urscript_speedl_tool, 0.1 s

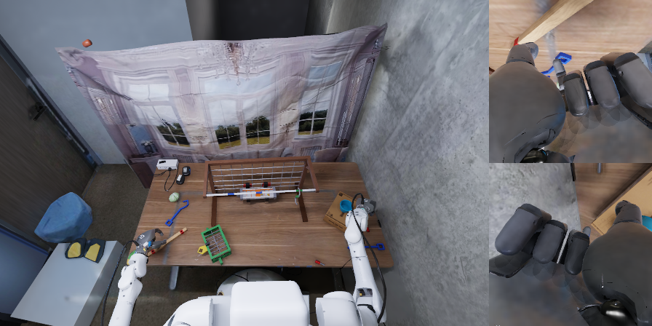R 613 1197 615, 36 93 -7, -67 21 -71, 51, tips -56 -139 232, -54 -203 234, -17 -147 130, 6 -146 128, 25 -145 122. L -485 1267 507, 20 96 17, -63 -1 78, 29, tips -79 146 218, -79 184 219, -37 148 124, -17 150 124, 3 154 118. Camera 1346, -2 77 63, 100 3 0

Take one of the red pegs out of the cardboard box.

speedl(in_tool([0.061, -0.012, 0.050, -0.32, -0.48, 0.40]), a=5) # right
rq_move(125) # right
set_thumb([0.000, 0.000, 0.000]) # right
set_index([0.000, 0.000, 0.000]) # right
set_middle([0.000, 0.000, 0.000]) # right
set_ring([0.000, 0.000, 0.000]) # right
set_little([0.000, 0.000, 0.000]) # right
speedl(in_tool([0.000, 0.000, 0.000, 0.00, 0.00, 0.00]), a=5) # left
rq_move(169) # left
set_thumb([0.000, 0.000, 0.000]) # left
set_index([0.000, 0.000, 0.000]) # left
set_middle([0.000, 0.000, 0.000]) # left
set_ring([0.000, 0.000, 0.000]) # left
set_little([0.000, 0.000, 0.000]) # left
